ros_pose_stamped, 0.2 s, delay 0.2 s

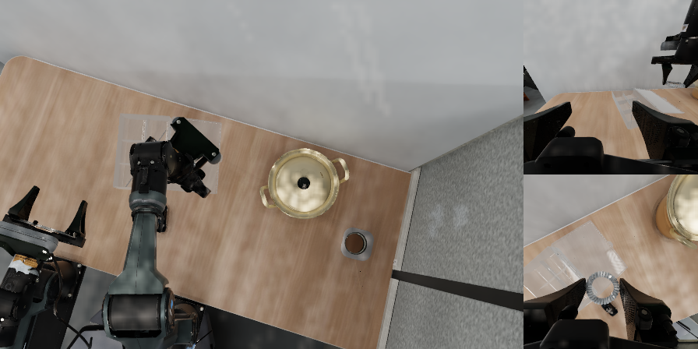R 328 -68 128, 14 -6 -99, -41 -91 0, 53. L 178 161 159, 98 3 -20, 3 -100 -4, 100. Camera 221 -277 1121, 14 5 -99, 31 -95 0
right_pose: {position: {x: 0.3279, y: -0.0679, z: 0.1281}, orientation: {x: 0.975, y: -0.211, z: 0.074, w: 0.015}}
right_gripper: {position: 0.0527}
left_pose: {position: {x: 0.1778, y: 0.1613, z: 0.1594}, orientation: {x: -0.775, y: 0.003, z: -0.631, w: 0.025}}
left_gripper: {position: 0.0998}

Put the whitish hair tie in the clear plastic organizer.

right_pose: {position: {x: 0.3096, y: -0.0136, z: 0.1133}, orientation: {x: 0.972, y: -0.230, z: 0.054, w: 0.018}}
right_gripper: {position: 0.0479}
